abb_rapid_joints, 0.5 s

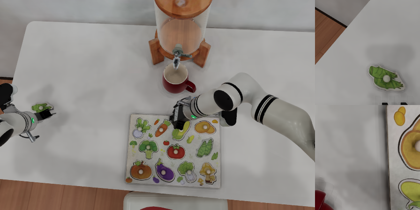R joints 60 109 -145 -48 86 45 135, 351 10 16, 5 39 -92, -99 13 0, 0. L joints -23 -69 139 79 -50 -46 -67, 350 439 44, 30 17 -94, 49 -87 0, 23. Camera 156 18 836, 28 5 -96, 0 -100 -5
T_ROB_R: MoveAbsJ [60.1,109.1,-145.4,-47.6,85.9,45.1,135.5], vmax, fine, tool0;
T_ROB_R: g_MoveTo 0.0;
T_ROB_L: MoveAbsJ [-22.7,-69.0,138.9,79.2,-50.2,-46.2,-66.6], vmax, fine, tool0;
T_ROB_L: g_MoveTo 22.9;

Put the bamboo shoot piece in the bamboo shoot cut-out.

T_ROB_L: MoveAbsJ [-24.3,-70.2,138.7,73.2,-53.5,-44.2,-61.9], vmax, fine, tool0;
T_ROB_L: g_MoveTo 23.2;
